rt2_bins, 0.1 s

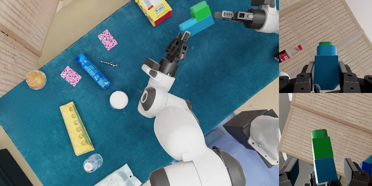R 509 -283 267, 61 77 17, 34 -7 -94, 58. L 526 -122 262, 47 -84 28, -51 0 86, 29. Camera 362 183 1224, 8 -5 -100, -57 -82 -1

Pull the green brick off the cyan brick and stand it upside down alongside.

0 130 128 127 130 122 128 82 128 128 128 128 128 128 255
